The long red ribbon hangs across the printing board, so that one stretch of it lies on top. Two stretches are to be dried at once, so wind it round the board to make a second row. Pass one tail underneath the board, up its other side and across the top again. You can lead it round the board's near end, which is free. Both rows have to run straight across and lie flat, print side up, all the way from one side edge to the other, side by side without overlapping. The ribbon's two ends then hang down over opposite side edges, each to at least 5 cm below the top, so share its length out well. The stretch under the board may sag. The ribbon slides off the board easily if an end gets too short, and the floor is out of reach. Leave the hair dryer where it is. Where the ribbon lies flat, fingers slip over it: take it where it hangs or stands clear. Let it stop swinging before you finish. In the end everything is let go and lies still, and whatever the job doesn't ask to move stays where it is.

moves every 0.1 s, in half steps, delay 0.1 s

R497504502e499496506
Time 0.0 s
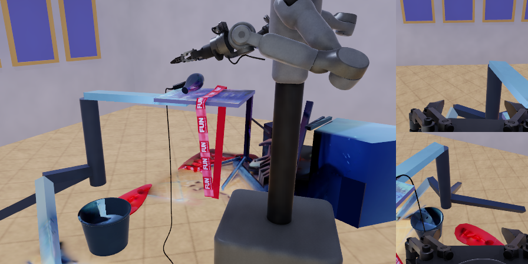C517 R557522739419558498495498600090e698490686 L476522556418529549553507585089e617529497

R486514509503496498500e495482522
R474528514504492495500e489462547
R460548518506490494500e479446568
R447568517506488491500e466434588
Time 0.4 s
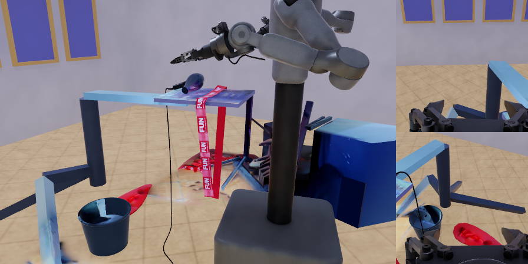C517 R553525741419559497493495600090e696485692 L476522556418529549553507585089e617529497

R439592508503484489500e447426604
R432614498503482489500e428428614
R436642488501482487500e406434618
R443664470497484488500e386448619
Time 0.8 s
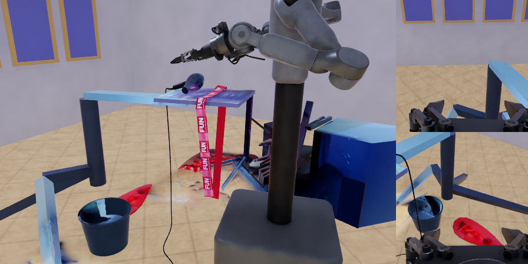C517 R540542744422562493483490598090e684472711 L476522556418529549553507585089e617529497

R456686452494484487500e368468614
R474702432493486485500e353492604
R494712416490488485500e348518589
R518712397488488484500e349544571
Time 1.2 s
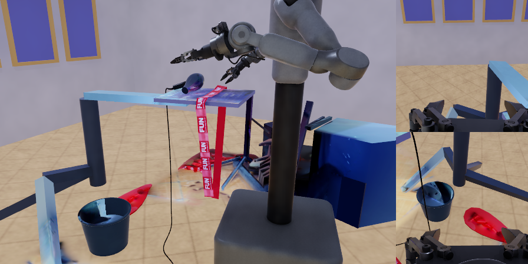C517 R530577736426566485475493597090e660467732 L476522556418529549553507585089e617529497

R540706390488492484500e356564553
R558692381487494487500e369582533
R574674378487494487500e385592516
R577650383488496489500e404592501
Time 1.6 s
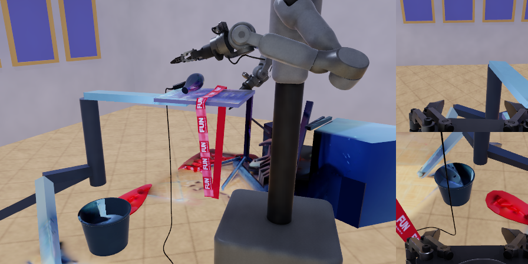C517 R534610720430568479472501596090e635477742 L476522556418529549553507585089e617529497

R573622395489498490500e424588491
R571596406490498492500e444576486
R555568430492498495500e461558487
R536542456495498496500e477536491
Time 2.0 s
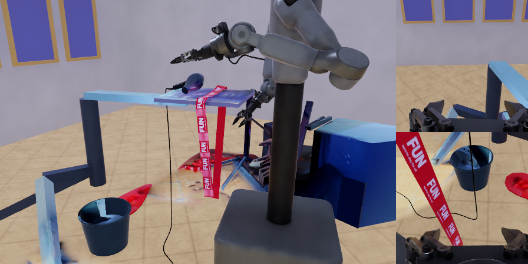C517 R549636699434570473472510596090e619494741 L476522556418529549553507585089e617529497

R517520482e491514496
R504504495
hold
hold
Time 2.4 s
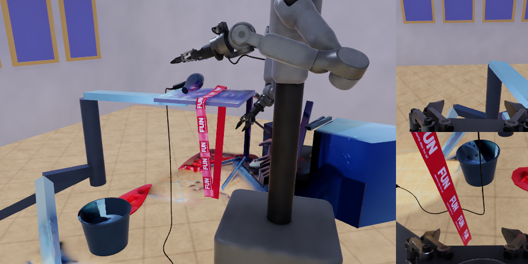C517 R552640695435571472471511595090e617498740 L476522556418529549553507585089e618528496

hold
L505508492
L510516486498502497500
L523540465495504492500e533442465
L533556451494506490500e543424459
L542580436493506485500
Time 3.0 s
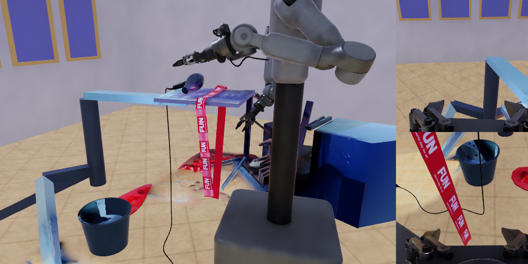C517 R552640695435571472472511595090e617498740 L479527552420532551555507583089e621523494

L545584429492508484500
L547588425492508484500e534442483
L547588425491508486500e525446484
L549594431490508485500
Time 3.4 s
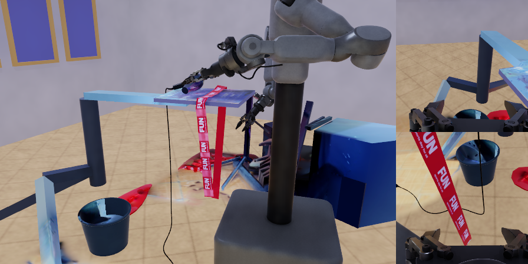C517 R552640695435571472472511595090e617498740 L489543540427542555562505578089e629511490

L548594434492508484500
L548596441492508484500
L548600444492508484500
L548604456493510485500
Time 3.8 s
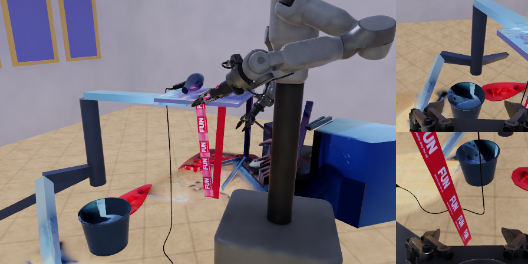C517 R552640695435571472472511595090e617498740 L498561528436552557568504573089e631504487

L547606459493510485500
L547610470494510487500
L543612478494510487500
L539614494495510489500
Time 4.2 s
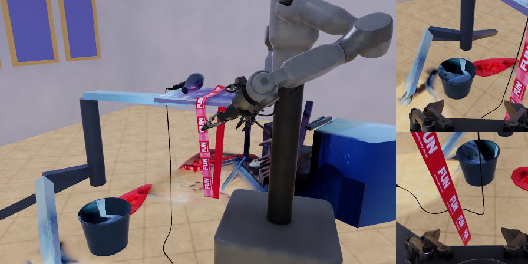C517 R552640695435571472472511595090e617498740 L507583521445560559574501568089e627503485

L534612502496510490500
L533614515498510489500
L529612520496510490500
L526610526497510492500
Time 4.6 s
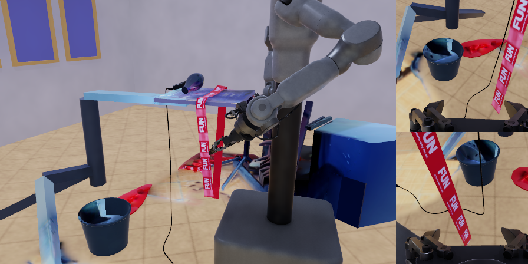C517 R552640695435571472472511595090e617498740 L514606523454565561579498561089e620509484

L524610530498510494500
L522602531498510494500
L519594530498508494500
L514576526500506496500
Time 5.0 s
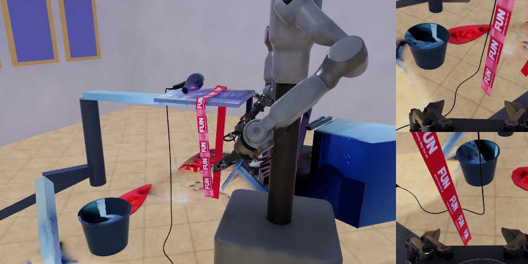C517 R552640695435571472472511595090e617498740 L519627530462568563583495555089e613519486

L512562523500504496500
L507542512
L505526508499502498500
L502512503
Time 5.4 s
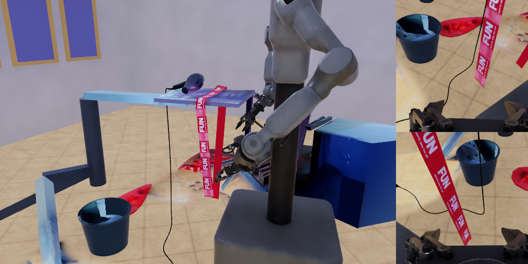C517 R552640695435571472472511595090e617498740 L522638533466569564585493553089e609525490

L499504503
hold
hold
L497504511498498501486
L496506519498496501486
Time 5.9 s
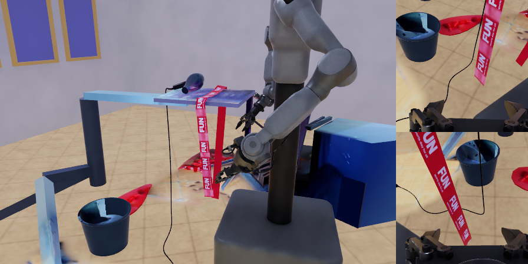C517 R552640695435571472472511595090e617498740 L521639534466570563585494553087e609526490

L494510544496492500490
L489518557492488503500
L487518581492484503500
L483522586492482503500
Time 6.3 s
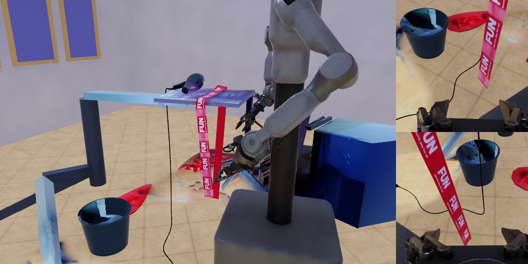C517 R552640695435571472472511595090e617498740 L520642540462572558581497558075e611528493

L481516590493484504500
L483516579492484503500
L487512565494488502500
L487510555495492503500
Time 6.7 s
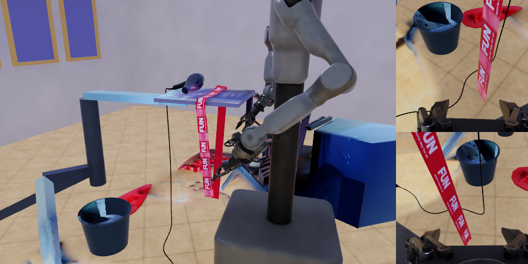C517 R552640695435571472472511595090e617498740 L517648557453576546572503569075e617536504

L490506532497494502500
L497502525500496500500
L496500509
L497500507
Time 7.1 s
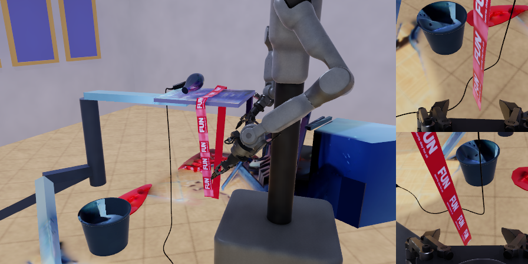C517 R552640695435571472472511595090e617498740 L515649563451576542569505572075e617539509

hold
hold
hold
hold
R503500501497502499482 L498504504500498500473
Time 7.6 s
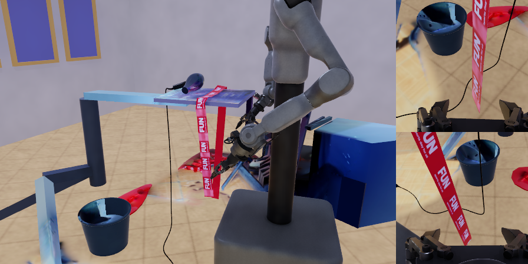C517 R552640695435571472472511595090e617498740 L515649563451576542569505572075e617539510

R504498500493502497482 L495508508500498500473
R506496498488504496487 L486520516500496500482
R505492504484508493500 L479532520
R508490505479510492500e527492502 L476540529500494500500
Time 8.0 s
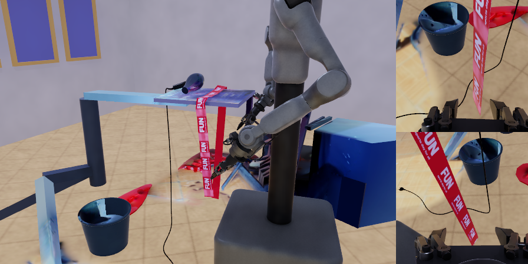C517 R553639693436570468474519595074e618498740 L513652566449576541568506573049e616542512

R510488505476512492500e532492501 L473544529500490500500
R513488509477514491500 L476542529500492500500
R517490504477512491500 L475540525499494498500
R510488501476512492500 L479534520499494498500
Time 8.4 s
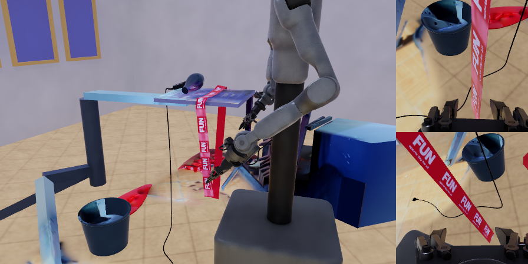C517 R556637693438568461484537591073e622496740 L507660571447576538564506577049e611548520

R510490501476512492500 L485526517
R509488499476512492500 L492520510500496500500e479506501
R512490497476512492500 L494512506e482502495
R508490495474510493500 L499506503500500500460
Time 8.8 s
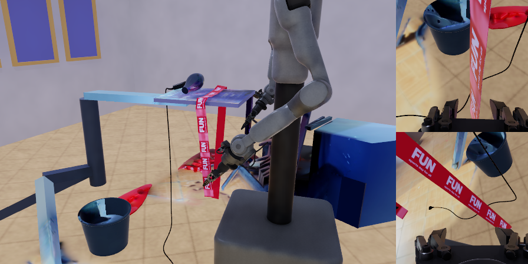C517 R558636691439564454494555583073e623496740 L504665575446576536561506579049e606551524

R509490492474510493500 L499502498500500500460
R503490486474510493500 L498500497500500500463
R506490480474510493500 L499500498500500500482
R502490477474510493500
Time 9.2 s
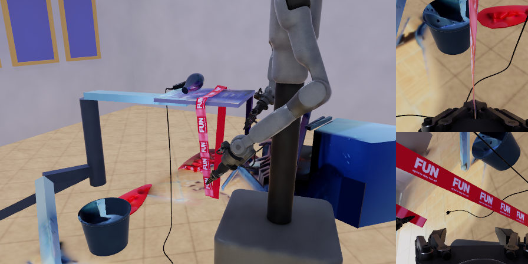C517 R560634688439558446504570571073e624498740 L504666575446576536561506579003e605551523

R504492472472508494500 Le491496486
R498490466473508495500 Le490496485
R498492459473508495500
R493490448472506496500 L503496505505498497498
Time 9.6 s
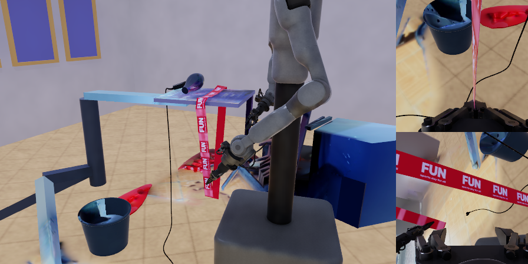C517 R561632682438550440511582556073e623502738 L504666575446576536561506579002e605550522

R490492440472506496500 L505494508508496495498
R484494437476504499495 L509486518517490489498
R485494434477502500495 L520482528525486484498
R481494436479502501500 L523476533532484480498
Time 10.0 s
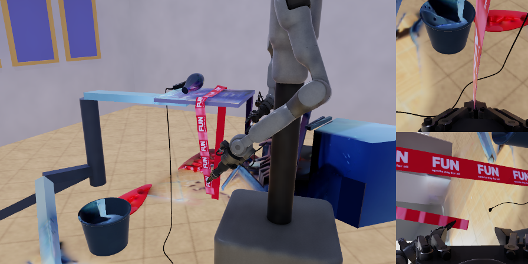C517 R559630670436539434515591539071e620508736 L506664578449576541557494582002e605550522

R481498436482500502500 L525472536537482477498
R480498435485500502500 L525466539537482477498
R478498436486500504500e495540477 L530462540537482477498e511494491
R478496436486500504500 L533456541539486475498e511490484
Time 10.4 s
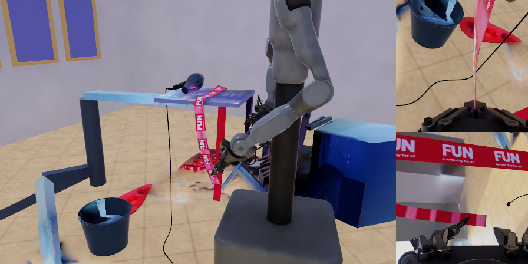C517 R556630656436530430514595528069e618516732 L510657585455570555543463582002e609550524

R479498437486500504500 L540454541540492477498
R478496436487498506500 L537444540541492479498
R476498435487498506500 L542440540543494478498
R476498435489500505500 L544432541544498480498e505488473
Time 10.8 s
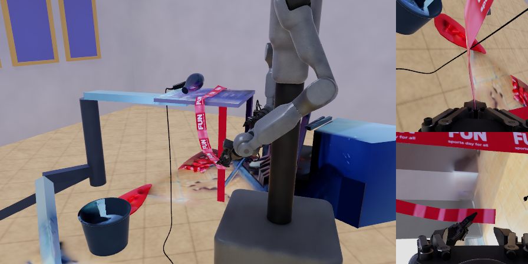C517 R552629644436522426511597520069e616523727 L517646594462557573529433568002e611549522

R478498436489500505500 L546428540543502482498e499486468
R479498440489498505500 L551434536540506484498
R478498446492498505500 L548438536537504484498
R480498456493500504500 L539452525529504486498
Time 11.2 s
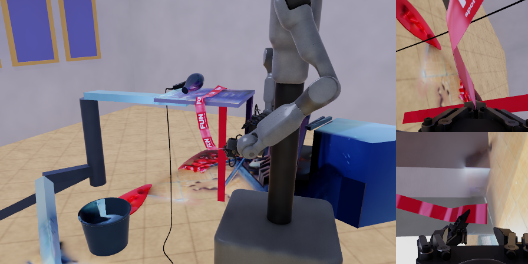C517 R549629631436515424508599513069e613530721 L525631602468535588521412543002e612547519

R485498465493500504500 L532462520522504491498e487492475
R491500478 L522478512515502493498e484492470
R491500486 L518490510508504495498
R494498494 L510496505
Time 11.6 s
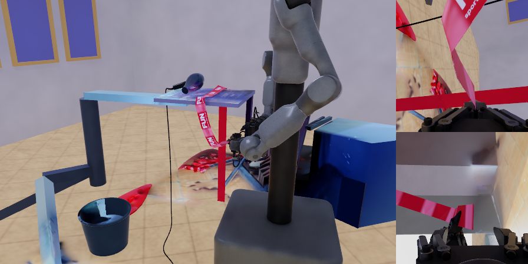C517 R546629624437511423506599510069e611534717 L530623606471523593516405528002e611546516

R496500500
R496498500
R496498500
R496498500
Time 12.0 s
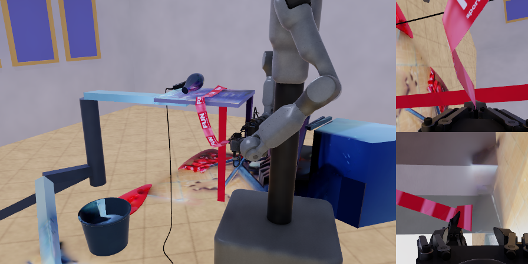C517 R546629624437511423506599510069e611535717 L531623606472522594516405527002e610546516

R496500500
R496500500
hold
hold
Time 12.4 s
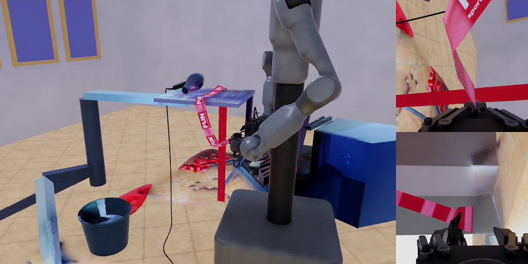C517 R546629624436511424505599510069e611535717 L531623606472522594515405527002e610546515

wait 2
R497500495498500501481
R491500489498500501481
R480502472499500498487
R473504460
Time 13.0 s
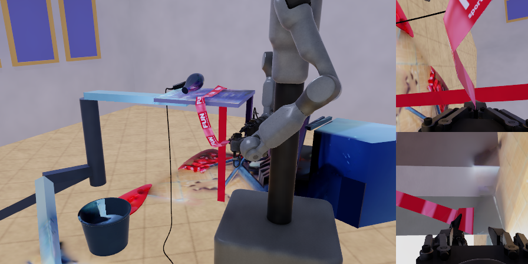C517 R544629623436511424505599509053e610536716 L531623606473522594515405527002e610545515

R465498451 Le486494481
R463498448 Le483492477
R467498455
R473500465
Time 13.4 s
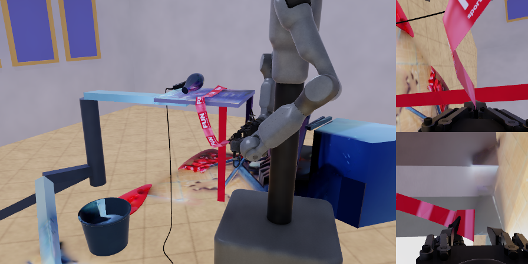C517 R538630614436511424506599509051e607538712 L531623606473522594515405527002e608545513

R482502478
R489502486
R494502494501500502460 Le487494482
R497502499501500502460 Le488494484
